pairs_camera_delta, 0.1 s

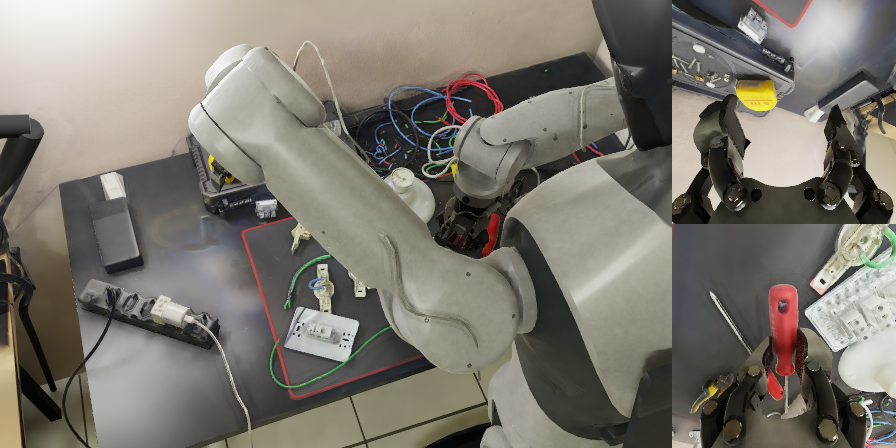R 212 51 1265, -12 69 71, -81 -48 34, 24. L -174 -95 1221, -20 42 89, -61 66 -45, 84. Camera 1119, 0 -57 -82

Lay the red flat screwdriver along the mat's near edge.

R: position x=+0 y=-2 z=-2 rotation rx=+0.0 ry=+0.1 rz=+0.3 grip=-24 | L: position x=+0 y=+0 z=+0 rotation rx=-0.1 ry=-0.1 rz=+0.0 grip=+1
